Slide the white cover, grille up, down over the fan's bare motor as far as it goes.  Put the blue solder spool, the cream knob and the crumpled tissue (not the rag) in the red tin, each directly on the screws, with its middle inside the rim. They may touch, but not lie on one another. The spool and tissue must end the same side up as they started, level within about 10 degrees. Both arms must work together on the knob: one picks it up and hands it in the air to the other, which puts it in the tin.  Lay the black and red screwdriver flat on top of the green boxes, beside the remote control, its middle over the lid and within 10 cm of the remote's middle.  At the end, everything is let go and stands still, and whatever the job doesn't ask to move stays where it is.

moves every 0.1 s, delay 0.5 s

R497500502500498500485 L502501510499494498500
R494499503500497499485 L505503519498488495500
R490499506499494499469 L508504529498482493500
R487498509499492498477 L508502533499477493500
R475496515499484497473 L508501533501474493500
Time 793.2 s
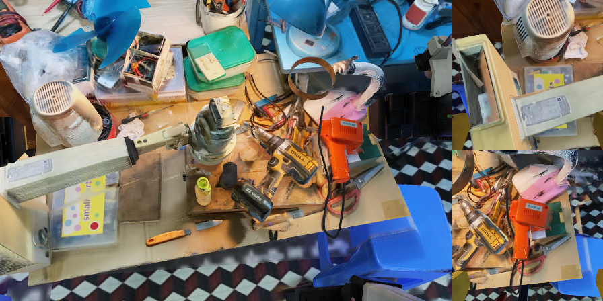C567 R578610317495588548600500510094 L416609303495588548600502508095

R464494518499478495484 L507501533501472494500
R446495521498469493489 L507504531501471495500
R436498521497464491500 L507507530500471496500
R429504519496462490500 L507512527499471498500
R428508515496462488500 L506513525499471499500
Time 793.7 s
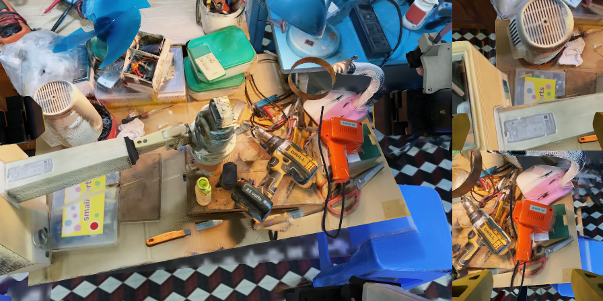C567 R575611320493588546599500515055 L420613311495591542598496521095

R430515513496465486494 L505516523499471501500
R432520513497466485494 L504517521499470502500
R444532521497473482495 L504519519499470504500
R455542529497479479500 L504520518499471505500
R474550540498487479500 L504522514499472507500
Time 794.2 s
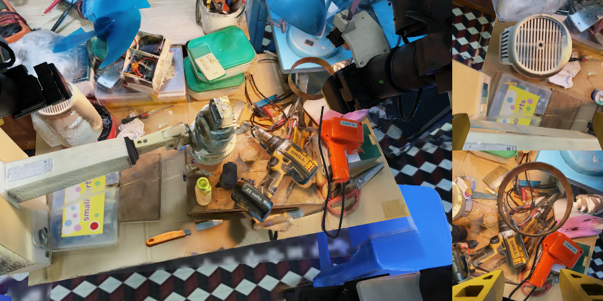C567 R550610330482590540583492555041 L425618323488593535587493549095

R488553547500492479500 L503522512499472508500
R494553544499491484495 L500513506500479507500
R491551542498488490495 L496503501500486505500
R490549530497488494495 L493495497501491504500
R492550520496489496500 L493493497501494504500
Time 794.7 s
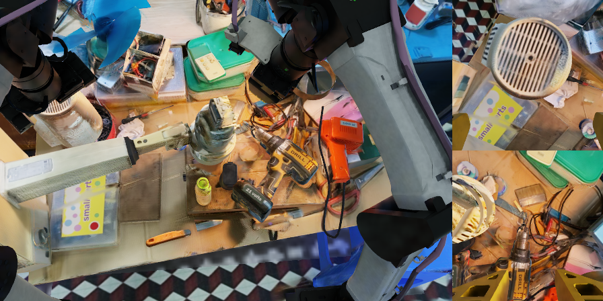C567 R522621340484594530553482583034 L429628332477594526568497573095

R494547505497494497500 L494495497500496503500
R493546500499498499500 L494495496499497503500
R493541497500498504500 L495496496499498503500
R491524500503497511500 L496496496499498503500
R488509501504491517500 L496496496499498503500
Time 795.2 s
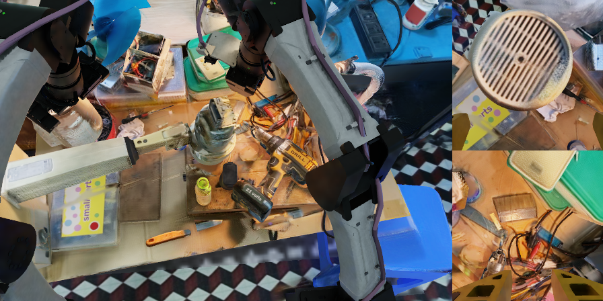C567 R517643356496597526540478589029 L431634335469593521554499584095

R485504501503486520500 L495496496499498503500
R487505498499482518500 L495496496499498503500
R488509494495479514500 L495496496499499503500
R488510490491479510500 L495496496499499503500
R489514486487479506500 L495496496498499503500
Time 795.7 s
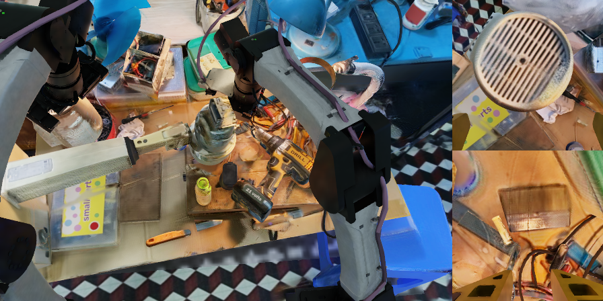C567 R518667353498599517536485592028 L431634335469593521553499585095

R492514486487484504500 L495496495498499503500
R495512485489490502500 L495496495498499503500
R499507485491494501500 L495496496499499503500
R499503488493497501500 L495496496499499503500
R499502490494497502500 L496496496498499503500
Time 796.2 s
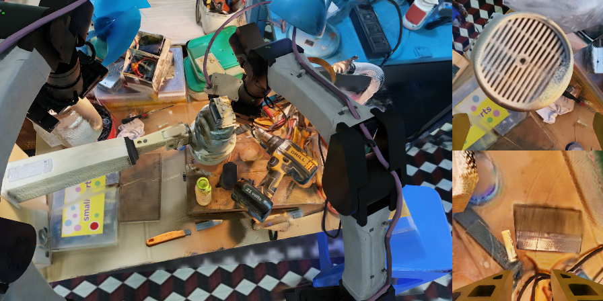C567 R515670353480597513520491597028 L431634335468593521552499585095

R499503491494498502500 L495496495498499503500
R499503491494498502500 L495496496498499503500
R499503492494499501500 L495496496498499503500
R499503492494499501500 L496496496498499503500
R499503492495499501500 L496497496498499503500
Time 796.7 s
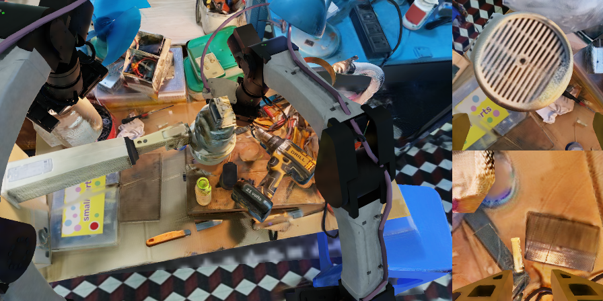C567 R514673352478597506511496599028 L431634335468593521552499585095

R499504491495499501500 L496497496498499503500
R499505491494499501500 L495498496498499503500
R499504491494499501500 L495497496498499503500
R499505491494499501500 L495498496498499503500
R499504491494499501500 L496498496498499503500
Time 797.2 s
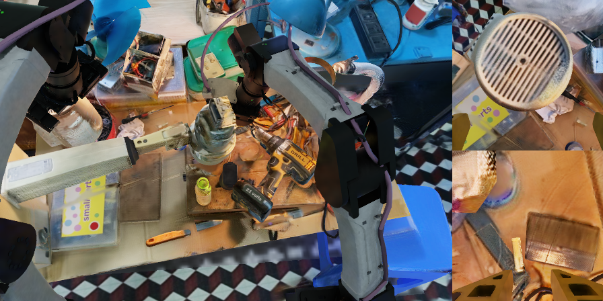C567 R514673352477597506510497599028 L431633335468593521552499585095

R499504491494499501500 L496497496498499503500
R499505491494499501500 L496498496498499503500
R499504491494499501500 L495498496498499503500
R499504491494499501500 L495497497498499503500
R499504491494499501500 L495498496498499503500
R499505491494499501500 L496497496499499503500
R499504491494499501500 L496498496498499503500
R499504493495499501500 L495498496498499503500
R499503494496499501500 L495498495498499503500
R499503495497499501500 L495498496498499503500
R499503495497499501500 L496498496498499503500
R500506493494497501500 L494506496498499503500
R500509490491495500500 L493513497498499503500
R500512488489493500500 L492519498498499503500
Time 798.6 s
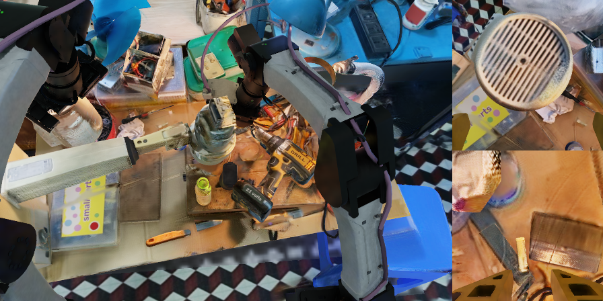C567 R513673351477597504510498599028 L431633335468593521552499585095

R501513486487493499500 L492518500499499503500
R501513483486494498500 L490513503501499503500
R501512483485495496500 L489511503502499503500
R500511483485499494500 L487512503502499503500
R500510482484502492500 L486512502502499503500
R501509482485506492500 L488504502502499502500
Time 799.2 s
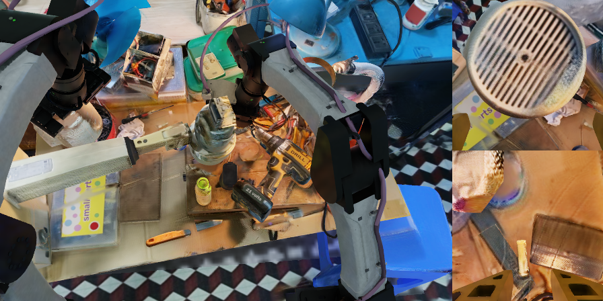C567 R513675351477597499507502600028 L431639335468593518552502585095

R500507482486510492500 L490496501502499502500
R499506483488513493500 L492492500502500502500
R499505486490515494500 L493492498
R499505488492515495500 L494492498
R498505490493516496500 L494492498
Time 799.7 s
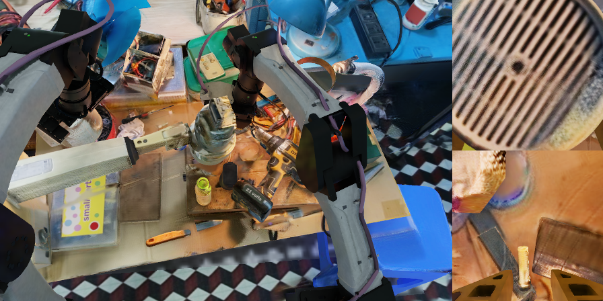C567 R513678351481598489505512599028 L429648336468593517552502585095

R498505491494512497500 L493492498
R498505491495507497500 L494492498
R498505492495504498500 L494492498
R498505492495502498500 L494492498
R499505492496501498500 L494492498
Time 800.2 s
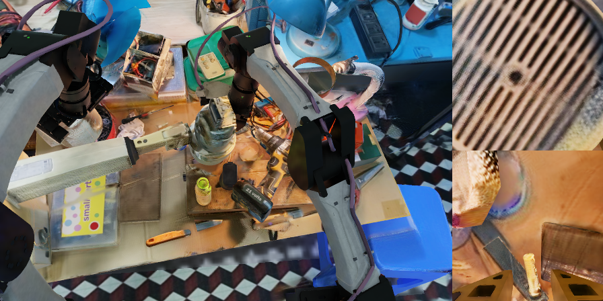C567 R511679350483597484520519596028 L429648337468593518552502585095

R500505491495501498500 L494492498
R500504490495501498500 L494492498
R500504490495501498500 L494492498
R500504490495501498500 L496494498
R500504490495500498500 L498496498
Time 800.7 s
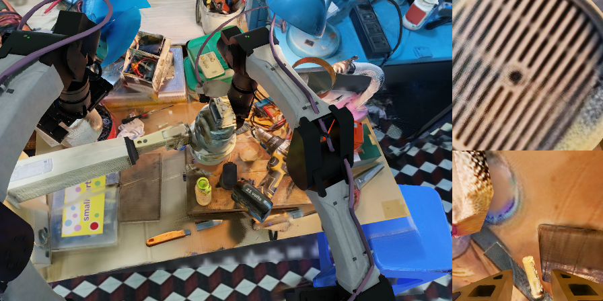C567 R511679350483597485527520594028 L429648337468593518552502585095

R500504490495500498500
R500504490496500498500
R500505490496500498500
R500505490496500498500
R500503491496500499500 L500501499
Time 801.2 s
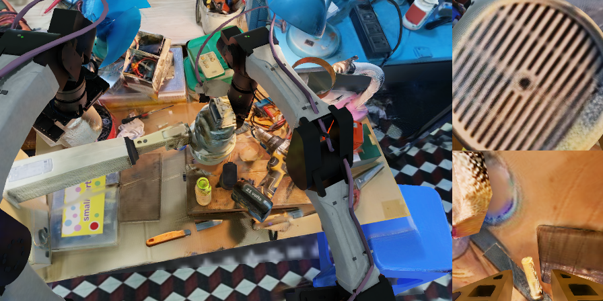C567 R511679350483597485528520594028 L427646336466592519552501585095

R499502492497500499500 L501501499
R499502492497500499500
R499502492497500499500
R499502492497500499500
R499502492497500499500
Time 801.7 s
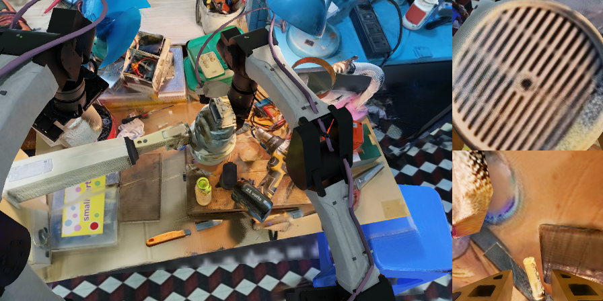C567 R511680349483597484528520594028 L427646336466592520552501585095

R499502492497500499500
R499502492497500499500
R499502491496500499500 L499501501
R499503489496501498500 L496502502
R499503488496501498500 L495503504
R499503487495501498500 L493503505
R500503489496500499500 L494504505
R501503492496500499500 L494504505
R501502494 L495505506
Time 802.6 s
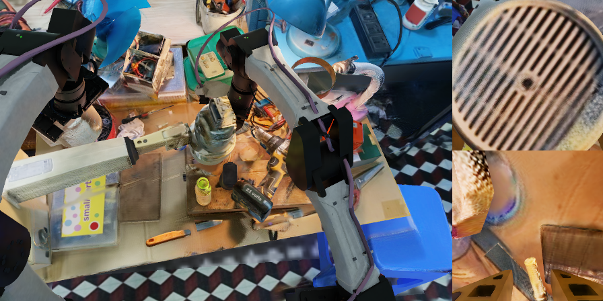C567 R511680349483597484528521594028 L427646336466592519552501585095

R501501495 L496505506
R501501495 L497505506500500499481
R501501495 L498505506500500499481
R501501495 L500506506500500499482
R501501495 L500506506500500499483
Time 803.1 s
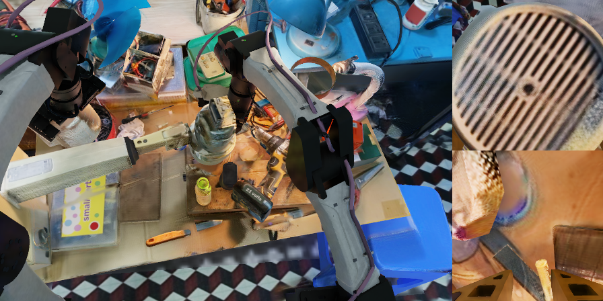C567 R510680347484597482529522593028 L425646336466592519552502585095

R501501495 L500506506500500499483
R501501495 L500506506
R501501495 L501506506
R501501495 L500506506
R501501495 L500505506
R501501495 L501505506
R501501496 L501499505
R501501498 L500493505
L502486501
L504483496
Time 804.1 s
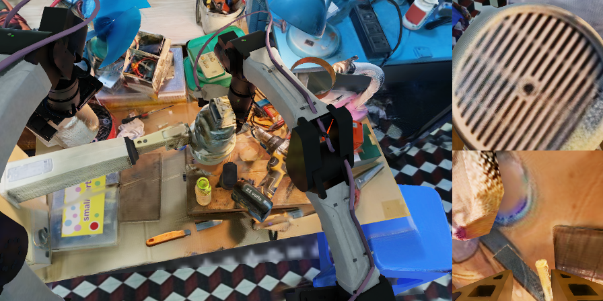C567 R510680347484597482529522593028 L424646336465592519552502586094

R500502501 L507484490
R500502501 L511483485
R500502502 L510487488
R500502502 L508490492
R500502502 L506492496
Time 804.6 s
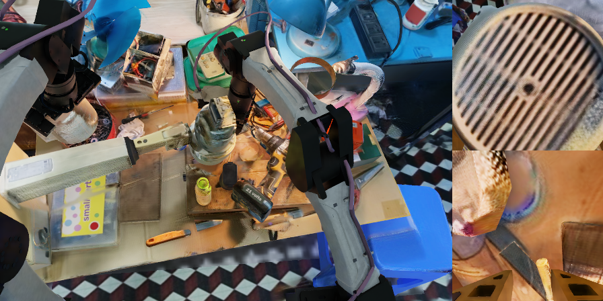C567 R511680345485597480529524593028 L424642338466592521551500586094

R500502502 L504493498
R500502502 L504492499
R500502502 L504492500
R500502502 L504492500
R500502502 L505492500
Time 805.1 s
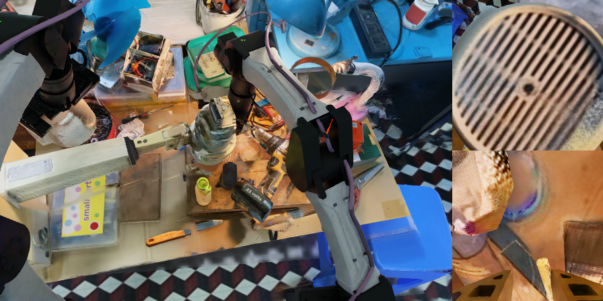C567 R511680345485597479529524593028 L425638334466592517552503586094

R500502502 L504492500
R500502502 L505493500
R500502502 L505493500
R500502502 L504493500
R500502502 L504493500
R500502502 L504493500
R500502502 L504493500
R500502502 L504493500
R500502502 L504493500
R500502502 L505493500
R500502502 L504493500
R500502502 L504493500
R500502502 L502494500
R500502502 L502494500
R500502502 L502495500
R500502502 L502495500
R500502501 L502495500
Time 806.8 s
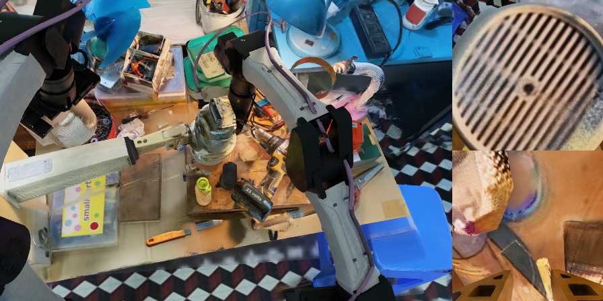C567 R511680345485597479529524593028 L426638334466592517551503586094

L502495500
L502495500
L502495500
L502496500
L502497500
L502497500
L502497500
L502497500
R500497502 L502497500
R500497502 L502497500
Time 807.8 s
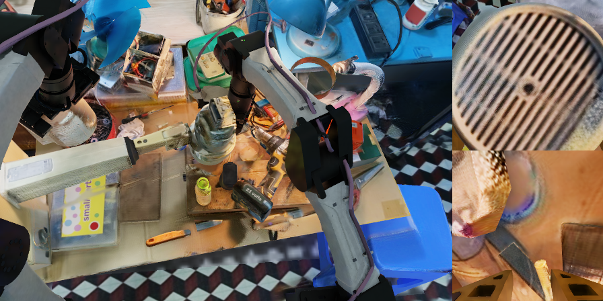C567 R511680346485597480529524593028 L426637334466592518551502586094

R500497501 L501498500
R500497502
R500497502
R500497502
R500497502
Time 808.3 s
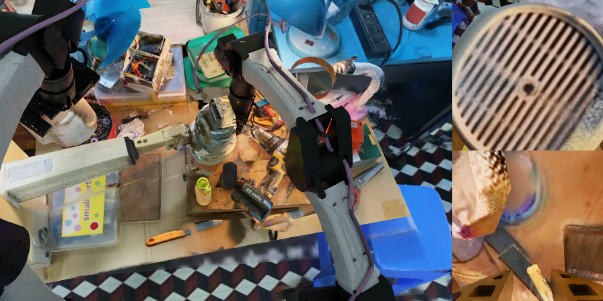C567 R511681345485596479529525592028 L426637334466592518551502586094

R500498503502499500500
R500499504503499500500
R500503505503499500495
R500506506503499500495
R501506507504499500493
R501506507504499500495
R501506507504499500493
R501506506504499499500
R501506505503499499483
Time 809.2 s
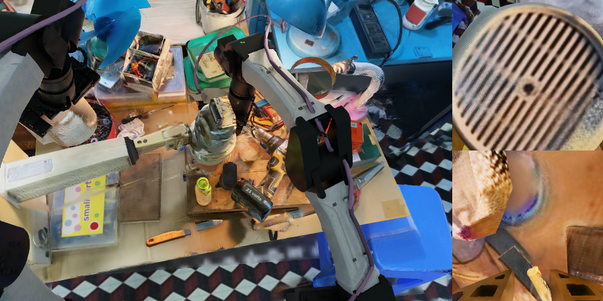C567 R510682345484596478529526592025 L426636334466592519551501586094

R501506504503498499485
R500505502502498499492
R501505502502498499492
R500505502502498499492
R500499502502497499492
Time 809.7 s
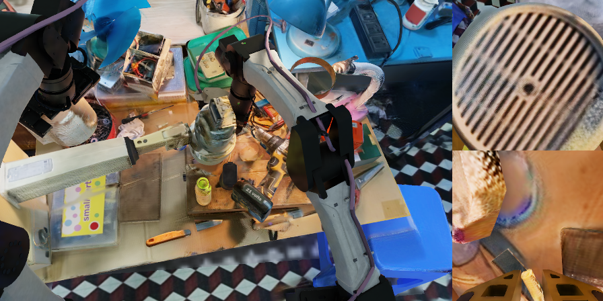C567 R510683346483596480529524592012 L426636334466592519551501586094

R500493502502497500492
R499491503503492503492
R499488504504488506492
R498488504504489506492
R497489503503492505492
R498489503503495504492
R499489503503497503492
R499489503502498502492
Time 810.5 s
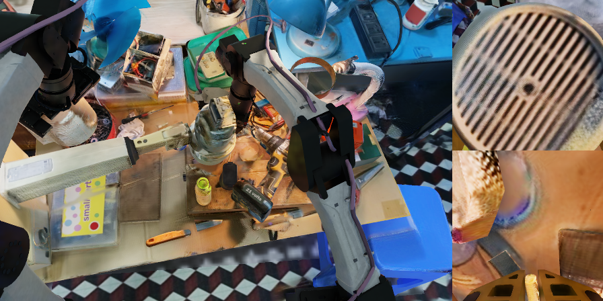C567 R510683346483597480526524593009 L426636334466592519551501586094

R499489504502498502492
R499489504503498502492
R499490503502499502492
R499490503
R499490503
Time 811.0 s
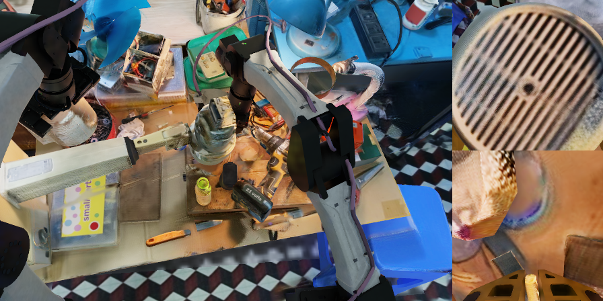C567 R510682346481596479519524595009 L426636334466592519551501586094

R499490503
R500490503
R500490503
R500491502
R499491502
R499492502
R499492502
R499491502
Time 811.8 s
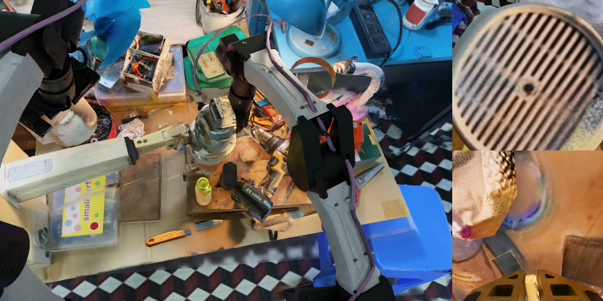C567 R510682346481596480518524595009 L426636334466592519551501586094

R499491502
R499491502
R499492502
R499492502
R499492501
R499493501
R499493501
R497492500501496505492
R495491499500493509492
R493488500500492512492
R492486500500492514492
R490483501501493514492
R489481502503495514492
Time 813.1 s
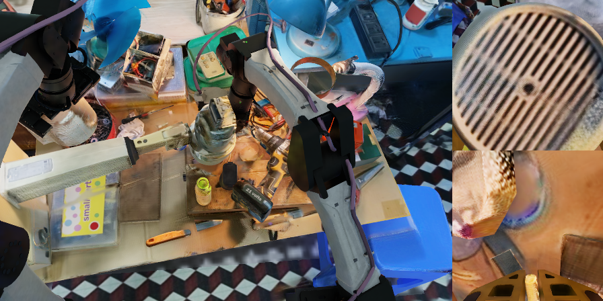C567 R510682346480596480518524595009 L426636334466592519551501586094

R488478504506497512492
R489474507508499510492
R492468510511500507492 L503492495500500498490
R493462514514501506492 L506484490499500495490
R495458514517502503492 L510473484500501492490
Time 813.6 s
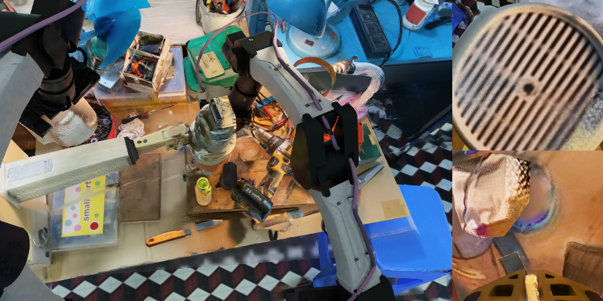C567 R508680346470592476508527596009 L426636334466592519551501586094

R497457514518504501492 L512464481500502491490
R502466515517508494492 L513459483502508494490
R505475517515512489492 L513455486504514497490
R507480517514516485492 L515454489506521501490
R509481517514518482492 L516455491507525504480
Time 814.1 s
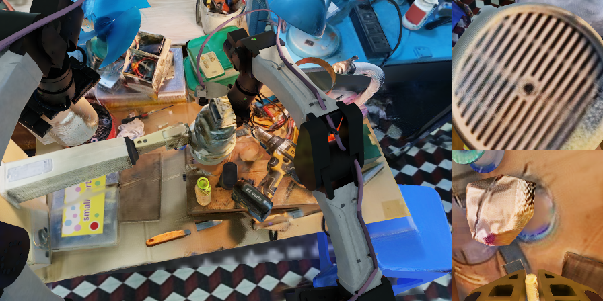C567 R506677347464591480505523597009 L427635333468593518552501586094

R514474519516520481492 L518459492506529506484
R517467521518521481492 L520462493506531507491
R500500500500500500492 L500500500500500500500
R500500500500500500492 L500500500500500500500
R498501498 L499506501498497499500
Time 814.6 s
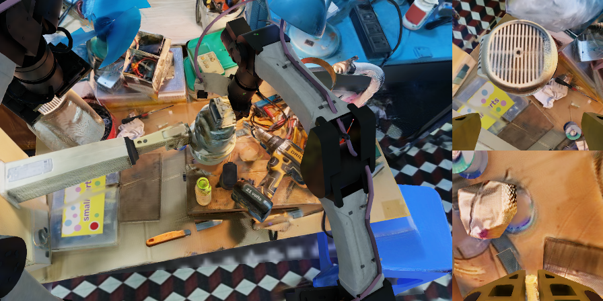C567 R507671350472596494516511598008 L432619331475593529562492578073

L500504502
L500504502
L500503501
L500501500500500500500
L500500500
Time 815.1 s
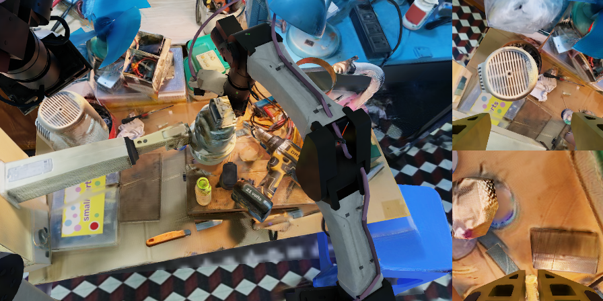C567 R508670352482598502526503597008 L436611330478589539575490566061

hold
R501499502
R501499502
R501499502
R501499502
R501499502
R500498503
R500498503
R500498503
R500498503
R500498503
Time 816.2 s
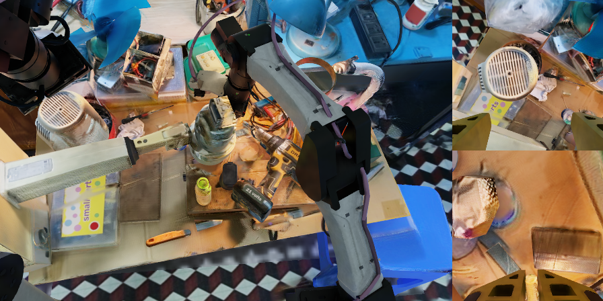C567 R508670352482598501526503597008 L436611330478589539575490566061

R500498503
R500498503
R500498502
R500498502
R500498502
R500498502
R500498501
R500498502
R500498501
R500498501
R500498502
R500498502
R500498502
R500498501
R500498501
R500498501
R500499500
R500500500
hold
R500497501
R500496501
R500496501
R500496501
